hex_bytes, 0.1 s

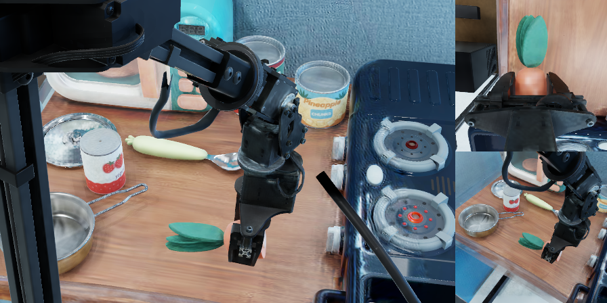R 17 515 458, -9 100 -3, 11 4 99, 37. Camera 590, 0 67 74, 100 0 0

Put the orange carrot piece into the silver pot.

8B78187EE8078627EEFFF
